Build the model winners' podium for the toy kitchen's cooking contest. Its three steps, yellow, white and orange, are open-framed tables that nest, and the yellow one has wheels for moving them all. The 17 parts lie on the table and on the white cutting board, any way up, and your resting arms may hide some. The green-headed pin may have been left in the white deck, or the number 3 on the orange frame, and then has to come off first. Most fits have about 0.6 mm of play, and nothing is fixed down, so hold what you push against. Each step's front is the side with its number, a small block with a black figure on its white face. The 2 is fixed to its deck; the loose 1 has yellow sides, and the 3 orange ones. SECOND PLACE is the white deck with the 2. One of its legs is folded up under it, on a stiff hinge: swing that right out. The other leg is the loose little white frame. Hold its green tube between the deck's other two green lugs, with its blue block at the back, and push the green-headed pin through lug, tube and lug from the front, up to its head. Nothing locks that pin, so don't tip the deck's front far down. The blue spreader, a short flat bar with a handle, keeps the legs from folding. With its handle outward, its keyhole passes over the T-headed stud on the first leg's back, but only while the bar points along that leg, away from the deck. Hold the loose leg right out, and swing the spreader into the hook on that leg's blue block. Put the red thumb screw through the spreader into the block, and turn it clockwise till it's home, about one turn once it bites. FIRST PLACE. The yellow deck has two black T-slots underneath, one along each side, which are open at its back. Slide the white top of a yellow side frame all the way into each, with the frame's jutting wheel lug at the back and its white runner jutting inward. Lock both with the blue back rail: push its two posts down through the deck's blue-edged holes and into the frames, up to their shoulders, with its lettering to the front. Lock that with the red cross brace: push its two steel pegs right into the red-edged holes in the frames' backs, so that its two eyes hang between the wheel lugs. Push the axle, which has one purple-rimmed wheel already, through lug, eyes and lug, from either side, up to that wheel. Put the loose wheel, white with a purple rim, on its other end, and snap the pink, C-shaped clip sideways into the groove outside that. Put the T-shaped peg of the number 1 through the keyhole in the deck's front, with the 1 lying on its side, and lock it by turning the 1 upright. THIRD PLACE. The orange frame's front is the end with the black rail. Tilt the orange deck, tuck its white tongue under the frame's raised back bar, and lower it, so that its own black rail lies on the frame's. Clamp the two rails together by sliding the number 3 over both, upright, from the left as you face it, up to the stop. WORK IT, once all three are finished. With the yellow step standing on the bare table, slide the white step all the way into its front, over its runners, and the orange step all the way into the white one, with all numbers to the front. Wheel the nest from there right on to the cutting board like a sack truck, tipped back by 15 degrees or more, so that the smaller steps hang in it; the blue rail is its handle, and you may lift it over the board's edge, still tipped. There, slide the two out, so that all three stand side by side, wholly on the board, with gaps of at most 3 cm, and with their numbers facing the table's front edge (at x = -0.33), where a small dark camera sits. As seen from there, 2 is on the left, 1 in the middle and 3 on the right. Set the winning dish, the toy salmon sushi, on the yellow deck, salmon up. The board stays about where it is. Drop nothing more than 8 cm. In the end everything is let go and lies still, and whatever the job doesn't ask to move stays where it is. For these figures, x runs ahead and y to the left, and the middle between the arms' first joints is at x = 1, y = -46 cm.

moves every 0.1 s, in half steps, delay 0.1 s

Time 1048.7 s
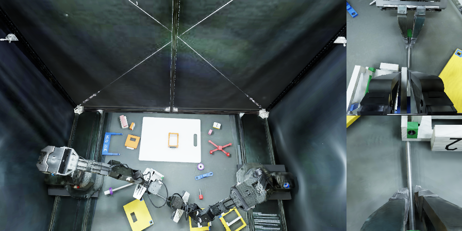C565 R494806275422549538544500590005 L482794285548585478541500591009

R501500493
R501496493
R499498494
R501498493
R501498493
R501498493
R501498493
R502498494
R501498493
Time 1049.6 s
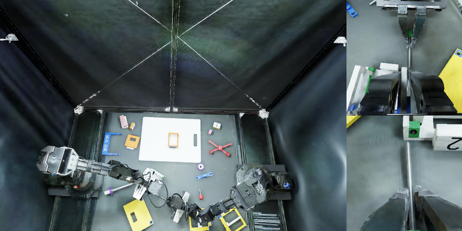C565 R494806275422550538544501590005 L482794285548585478541500591009

R501498496
R501498496
R501498496
R501498496
R501498496
R501496496
hold
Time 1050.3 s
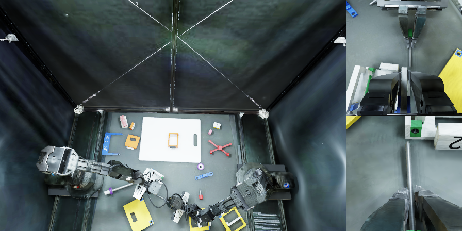C565 R494807274422550537543501590005 L482794285548585478541500591009

hold
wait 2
R499498504
R499494504502504501497 L494502495
R499490504 L488504493500502500493
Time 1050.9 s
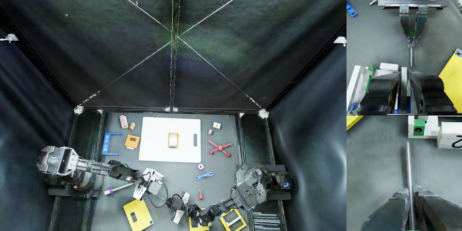C565 R494806273421550536543501590005 L482794285548585478541500591009

R498486506500508503497 L487502500498502496493
R496482505500510503497 L487504503
R493482505500512503497 L489504504497502495493
R495484503499510502497 L487504503
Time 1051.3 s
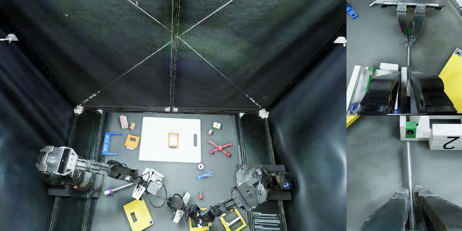C565 R494805275423550540546500589005 L481794285550583477543500590009

R493488502499506502497 L487504503495502496493
R494490501 L486504501497502495493
R494494501 L487504503495500493493
R494494501 L489502501494500495493
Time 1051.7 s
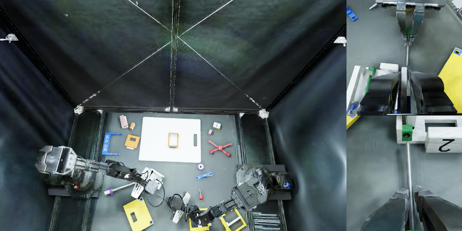C565 R494804275425550542549500587005 L481794286553581474544499590009

R493492499 L486504501495502496493
R493494499 L487504500495502496493
R494494501 L487502500495502496493
R493494499 L486504499495502496493
